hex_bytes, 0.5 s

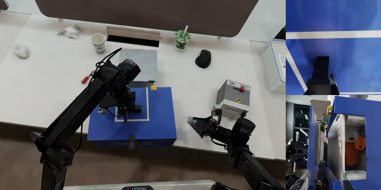R 218 703 284, -87 12 48, 13 99 0, 40. L -17 663 311, 25 97 0, -3 1 100, 15. Camera 850, 3 87 49, 100 -4 0

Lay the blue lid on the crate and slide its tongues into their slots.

8008008008008008008B87FB80F8977EF88A80CFFF
